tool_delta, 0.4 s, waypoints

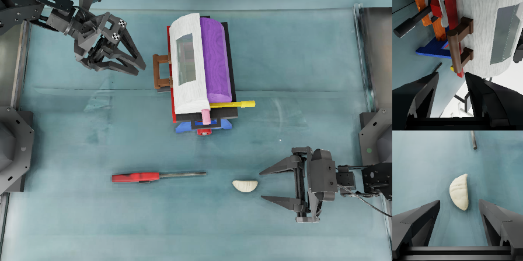R 155 744 78, -88 47 1, 2 2 100, 44. L -119 622 301, 79 53 -29, 55 -84 -3, 31. Camera 783, 0 97 26, 100 0 0

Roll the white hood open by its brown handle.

R500499500499499500501 L513507502495502492499
